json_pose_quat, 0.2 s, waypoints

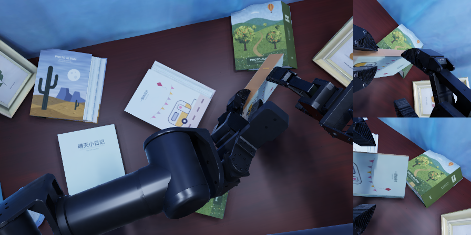R 316 -230 158, 50 22 -84, -62 -59 -52, 95. L 308 -154 154, 58 -50 -65, -76 -62 -20, 25. Camera 166 45 950, 18 -4 -98, -24 -97 0
{"right": {"position": [0.316, -0.230, 0.158], "rotation": [0.210, -0.872, 0.400, -0.188], "gripper": 0.095}, "left": {"position": [0.308, -0.154, 0.154], "rotation": [0.093, 0.800, -0.428, 0.410], "gripper": 0.025}}

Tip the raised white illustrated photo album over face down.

{"right": {"position": [0.312, -0.222, 0.158], "rotation": [0.216, -0.867, 0.409, -0.186]}, "left": {"position": [0.302, -0.159, 0.154], "rotation": [0.071, 0.796, -0.433, 0.418], "gripper": 0.000}}
